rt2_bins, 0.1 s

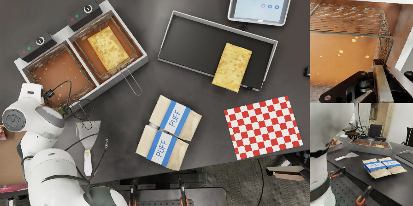R 606 525 100, 35 23 -91, -61 79 -4, 5. Camera 451 -1 1072, 13 5 -99, 1 -100 -5

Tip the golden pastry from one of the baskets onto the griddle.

0 128 128 128 128 128 128 254
